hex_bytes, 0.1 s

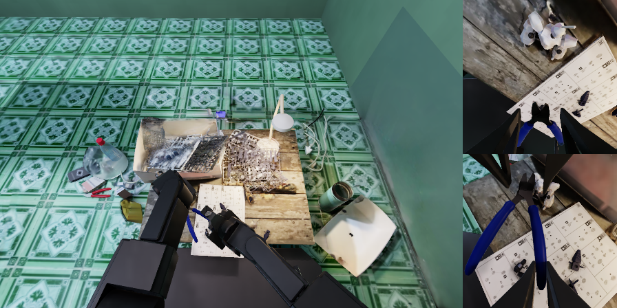R -62 704 151, -54 72 44, 60 -4 80, 12. L -157 687 199, 7 100 -6, 73 -1 69, 44. Base. Camera 798, 0 86 50, 100 0 0

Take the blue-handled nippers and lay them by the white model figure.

800800800800800800FFF7F67EF8228107F57FC907800800800
